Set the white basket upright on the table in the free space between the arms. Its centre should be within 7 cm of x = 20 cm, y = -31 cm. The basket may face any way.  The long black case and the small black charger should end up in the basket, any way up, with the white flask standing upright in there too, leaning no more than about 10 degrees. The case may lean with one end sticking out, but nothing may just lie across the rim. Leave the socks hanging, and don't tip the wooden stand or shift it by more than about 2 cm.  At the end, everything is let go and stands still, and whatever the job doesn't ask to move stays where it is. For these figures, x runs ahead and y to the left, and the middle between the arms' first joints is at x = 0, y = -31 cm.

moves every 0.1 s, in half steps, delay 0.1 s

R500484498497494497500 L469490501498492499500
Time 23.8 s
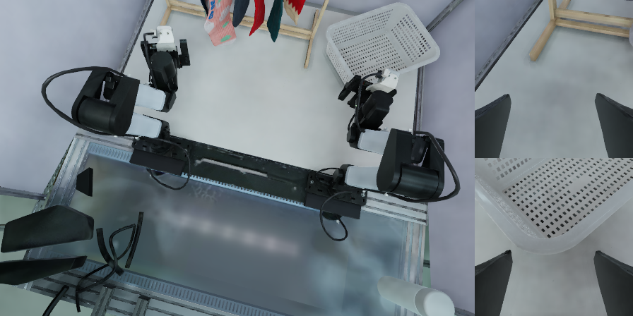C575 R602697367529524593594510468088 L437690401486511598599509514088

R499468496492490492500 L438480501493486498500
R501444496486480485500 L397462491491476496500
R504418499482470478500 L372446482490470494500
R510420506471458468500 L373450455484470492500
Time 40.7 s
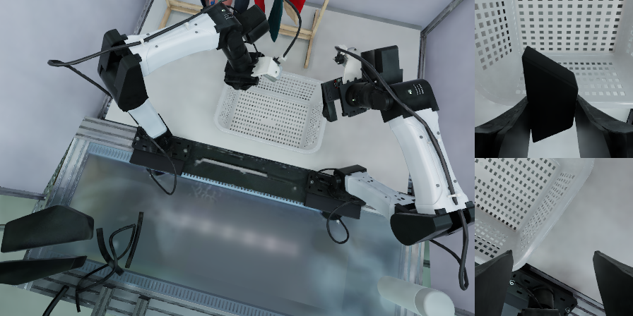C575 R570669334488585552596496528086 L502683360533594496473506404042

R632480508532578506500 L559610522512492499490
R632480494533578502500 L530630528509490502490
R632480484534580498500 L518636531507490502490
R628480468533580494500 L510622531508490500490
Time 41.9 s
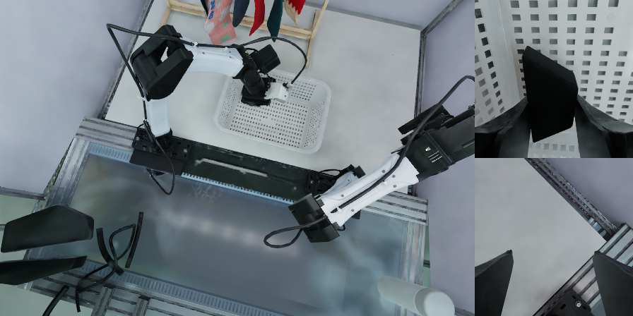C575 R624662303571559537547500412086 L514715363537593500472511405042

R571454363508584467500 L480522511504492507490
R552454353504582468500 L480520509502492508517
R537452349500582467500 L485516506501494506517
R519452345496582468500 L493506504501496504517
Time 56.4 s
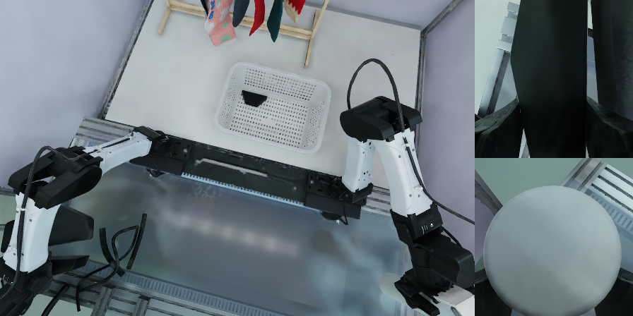C575 R615678204537543417409500459070 L351707219429570500493493599056

R477402574495518497490 L606350521486500501490
R465424575500522498490 L593364533486502503490
R457442568500522500490 L577388545490504502490
R463468540502520500490 L546430544497504503490
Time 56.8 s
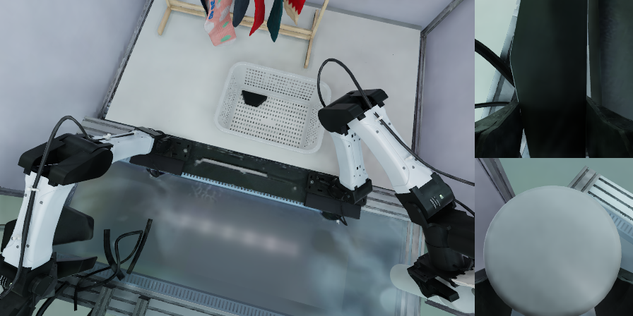C575 R615663215535539415408499461070 L366690220430572495490498599056

R472484519500518500490 L524462537501506504490
R483490504500514498490 L512476524501504504490
R492486500497510497490 L506476517500502506490
R495480497495508495490 L505474511498502507490
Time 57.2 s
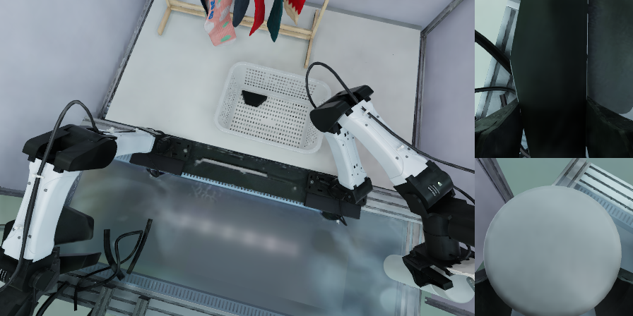C575 R611663219530542415406498466070 L370687223432573496492497600056

R497476495493506496490 L504472509496502507490
R499476494493504496490 L504470507496502507490
R499478496493504496490 L500470506496502507490
R501484498495502495490 L497476505496502507490
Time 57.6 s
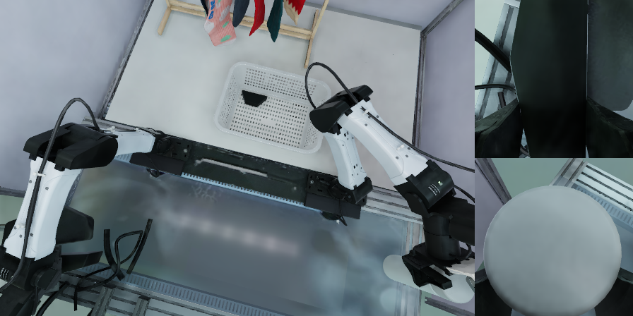C575 R610662219528542414405498468070 L371686224431573496492497600056

R501488498 L495490503
R501490498 L496502501
R501492498 L498508499
R501494498 L499508496
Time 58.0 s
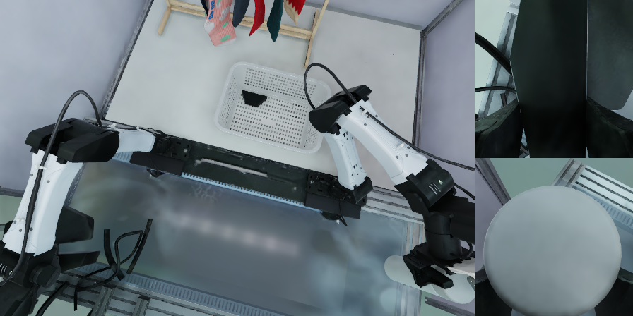C575 R610661219528541413405499469070 L370683225429570496493499600056

R501494498 L499508496
R501496498 L499506496
L499506496
L499506496
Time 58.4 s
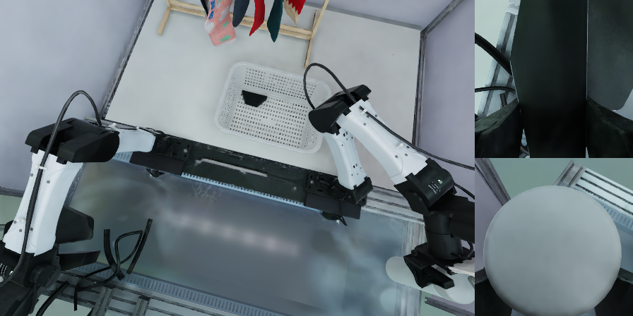C575 R611660218528539413405499469070 L370683225429570496493499600056

L499506496
L499506496
L500506498
L500506498
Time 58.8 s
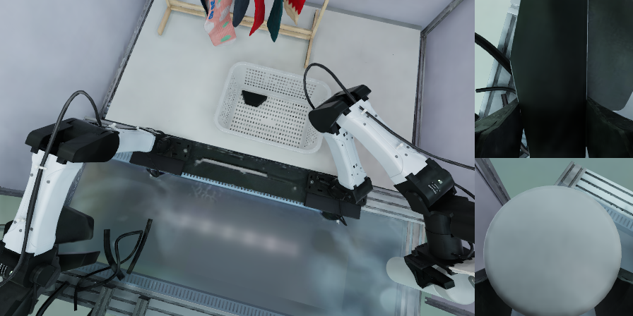C575 R611660218528539412405500469070 L370683225429570495493499600056

L500506498
R519492520500484502490 L514494532503500495490
R536482538500470502490 L528480563502502491490
R554470569500450502490 L548464612503506487490
R567464595501434504490 L565436647496510484490
R570474615504424507490 L571426668491516482490
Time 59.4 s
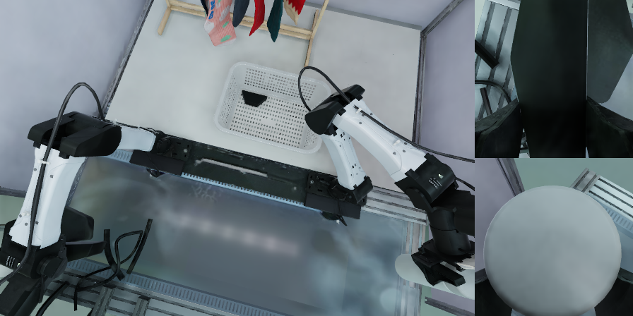C575 R616655223540536416410502457070 L374684234431572500494494600056

R570488623505422511490 L569440679491520480490
R569506629506420515490 L560468685497532478490
R568518632506420515490 L554492691502542475490
R563522637504422516490 L550502692502556475490
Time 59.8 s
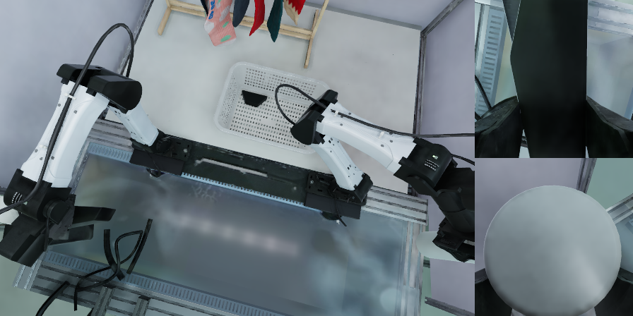C575 R627648240569534436432502427070 L382673259434575502505501600056

R559522636501424514490 L548504694501566477490
R547518641501424512490 L552504693499576480490
R537518639499426511490 L556504690500582482490
R521516641498428509490 L555506678500588484490
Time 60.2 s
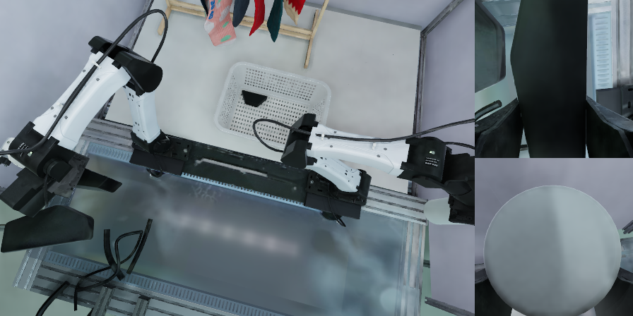C575 R638649261588536469466502406070 L385672287442579522538503592056

R513516645496428509490 L552508666500590484490
R497516645496428509490 L548510651500592484490
R486516642496428509490 L545510639500590484490
R468514636494430508490 L548508628498588484490
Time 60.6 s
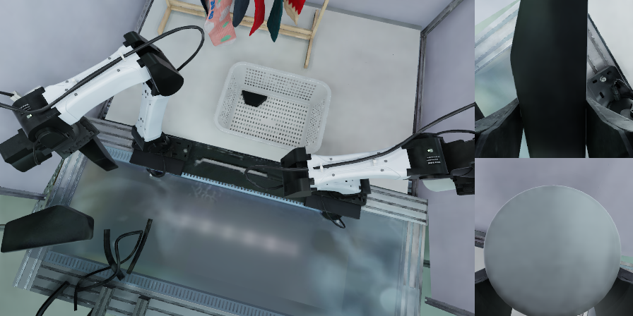C575 R641649285593536506505502400070 L388672313460580545577504563056

R457514634493430506490 L550508619497588486490
R442514632493428506490 L562508610495586489490
R432516624493430504490 L571508604493586489490
R421516612493430504490 L585506594491584490490
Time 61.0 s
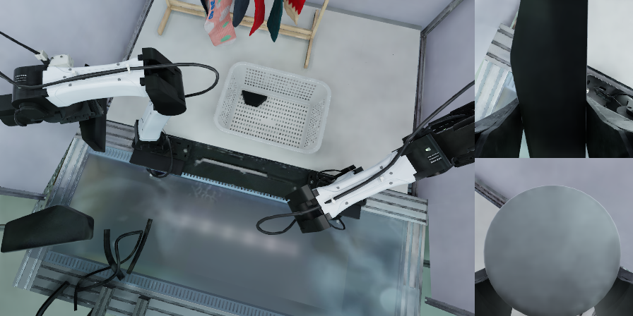C575 R634649307584536540542502409070 L392672334487580559598503517056

R412514609493430504490 L592506586490584492490
R401514599491430504490 L603504573492580492490
R394512594490430502490 L609502566492578494490
R383504583492428500490 L625498555494574493490
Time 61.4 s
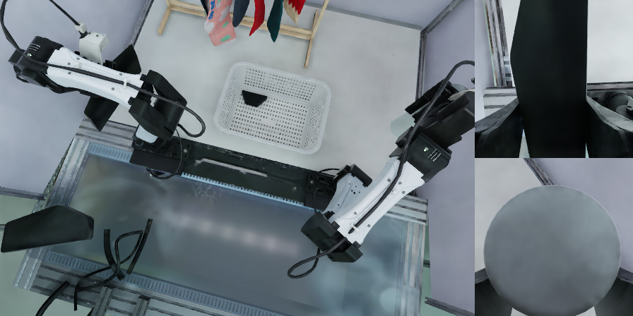C575 R621648325563536569573502432070 L406672351518580558594503466056

R380500573492430500490 L634494551496572493490
R377498561490432500490 L649490537500570492490
R372496557489432499490 L655486527503566487490
R384502541489440499490 L662484507502564483490
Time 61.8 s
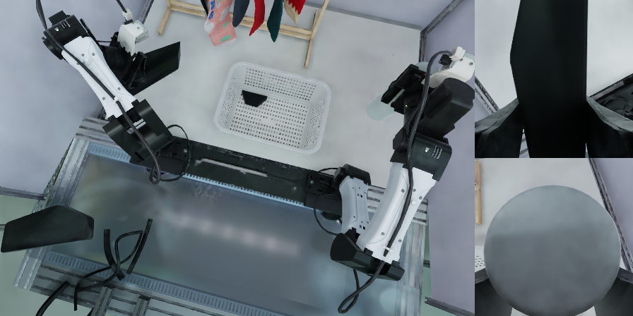C575 R602645337534534588593502463070 L427671361543579544568504427056

R403506526489450499490 L666480496501562481490
R445512510489472499490 L664484488498556482490
R474514502489484497490 L658486488496548484490
R489516499491492496490 L653496503496534491490
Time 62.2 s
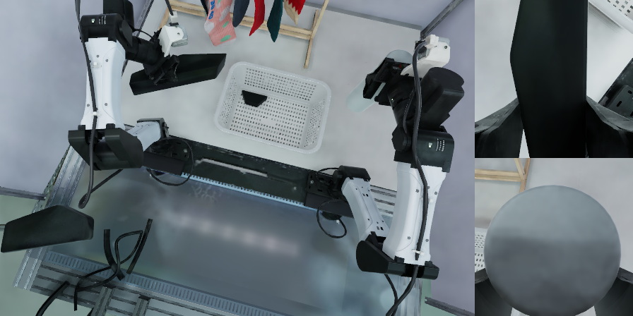C575 R588643342512534593599502486070 L454668360562575523531503405056

R495520497489494497490 L653506520495522495490
R495520497491496496490 L659514533498506500490
R495520497491496496490 L663522542500494502490
R495518497491496498490 L668518530508486498490
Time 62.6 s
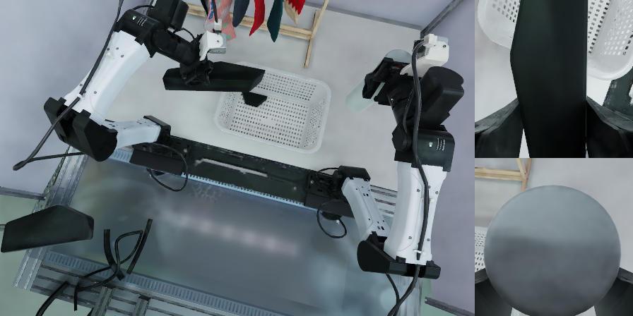C575 R587643342511535593599502487070 L480670357567574503507499400056

R498514499493496498490 L672506519512480491490
R498510499 L674496496512478483490
R500506500 L675494481509476477490
L651488477506476476490
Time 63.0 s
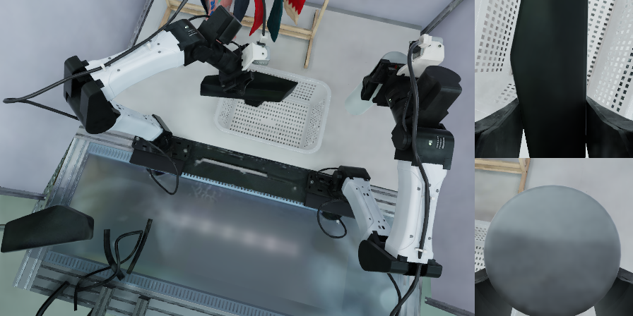C575 R587645342510538592599500489070 L505676353567575500502498400056

L627480479506476474490
L582472498507476478490
L550468519508476482490
L528470528509480485490
